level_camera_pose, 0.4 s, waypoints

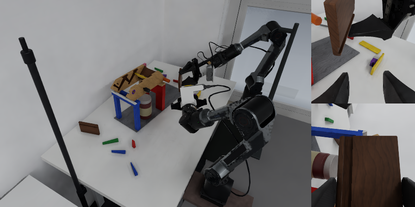R 126 547 864, -86 20 -46, -15 -98 -15, 63. L 143 587 767, 9 26 96, 98 -21 -4, 32. Camera 775, 0 63 78, 100 0 0
R531637466414520454485402485063 L536647442509526596598479496032

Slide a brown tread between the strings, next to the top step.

R531638466414521454483402487021 L536646442509525596598479496032
